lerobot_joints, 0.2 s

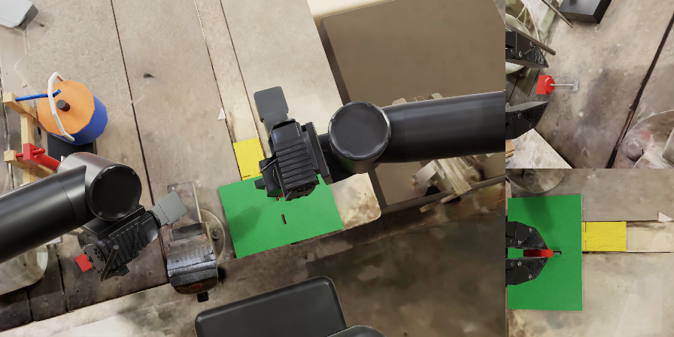R joints -99 -42 107 -119 -171 12 -74, 352 -78 88, 1 0 -100, 0 -100 0, 10. L joints -108 36 -126 -109 138 85 61, 324 305 52, 6 51 -86, -92 -30 -24, 49. Camera 206 16 890, 24 -6 -97, -26 -97 0
{"right_j1.pos": -99.3, "right_j2.pos": -42.0, "right_j3.pos": 107.0, "right_j4.pos": -119.4, "right_j5.pos": -170.7, "right_j6.pos": 11.8, "right_j7.pos": -74.2, "right_grip.pos": 10, "left_j1.pos": -108.3, "left_j2.pos": 36.4, "left_j3.pos": -126.5, "left_j4.pos": -109.0, "left_j5.pos": 138.1, "left_j6.pos": 84.6, "left_j7.pos": 61.4, "left_grip.pos": 48}

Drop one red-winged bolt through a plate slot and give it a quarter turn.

{"right_j1.pos": -99.0, "right_j2.pos": -41.9, "right_j3.pos": 107.1, "right_j4.pos": -119.5, "right_j5.pos": -170.4, "right_j6.pos": 11.7, "right_j7.pos": -73.9, "right_grip.pos": 0, "left_j1.pos": -108.3, "left_j2.pos": 36.4, "left_j3.pos": -126.5, "left_j4.pos": -109.0, "left_j5.pos": 138.1, "left_j6.pos": 84.6, "left_j7.pos": 61.4, "left_grip.pos": 47}
